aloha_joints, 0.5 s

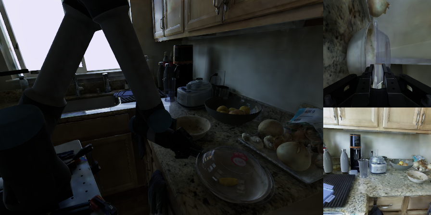R joints -193 -56 128 -62 -212 98, 441 -183 85, 31 -95 -9, 3 -8 100, 16. Camera 98 -480 424, 53 77 -37, 81 -58 -4
[-3.376, -0.969, 2.229, -1.085, -3.697, 1.719, 0.19]

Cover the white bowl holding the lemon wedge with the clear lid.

[-3.291, -0.977, 2.234, -1.051, -3.613, 1.752, 0.19]
